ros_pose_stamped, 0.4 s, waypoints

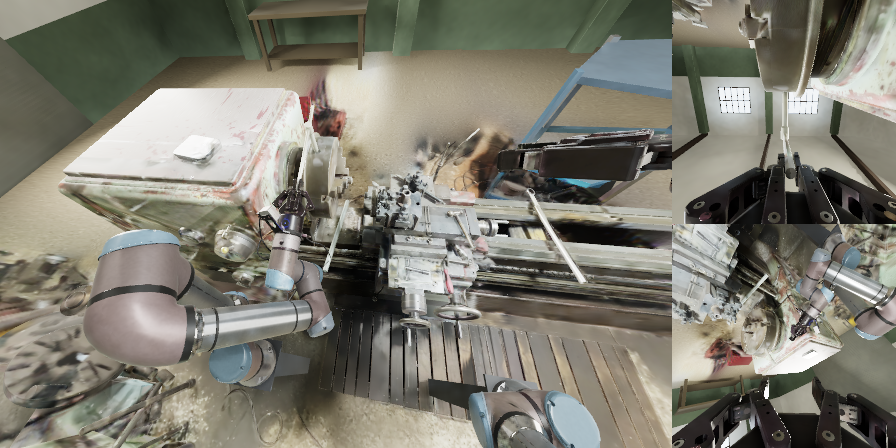R 280 -99 968, 50 71 -50, -65 69 32, 60. L 491 302 669, 96 0 27, 0 100 0, 14. Camera 31 77 1162, 54 14 -83, 14 -99 -7
right_pose: {position: {x: 0.2796, y: -0.0991, z: 0.9678}, orientation: {x: -0.244, y: 0.831, z: 0.309, w: 0.394}}
right_gripper: {position: 0.0597}
left_pose: {position: {x: 0.4912, y: 0.3022, z: 0.6689}, orientation: {x: -0.002, y: 0.604, z: 0.000, w: 0.797}}
left_gripper: {position: 0.0136}

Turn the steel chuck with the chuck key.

right_pose: {position: {x: 0.2796, y: -0.0990, z: 0.9677}, orientation: {x: -0.244, y: 0.831, z: 0.309, w: 0.394}}
right_gripper: {position: 0.0602}
left_pose: {position: {x: 0.4930, y: 0.3028, z: 0.6744}, orientation: {x: 0.000, y: 0.612, z: 0.001, w: 0.791}}
left_gripper: {position: 0.0000}
